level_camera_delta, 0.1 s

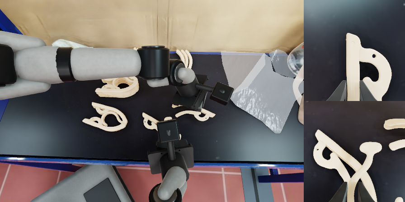R 21 495 117, -12 61 78, 99 -2 16, 9. L 125 514 208, 43 87 -24, -49 0 -87, 11. Camera 550, -3 91 41, 100 3 0

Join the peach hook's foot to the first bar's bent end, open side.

R486501509500502501491 L500500500500500500489
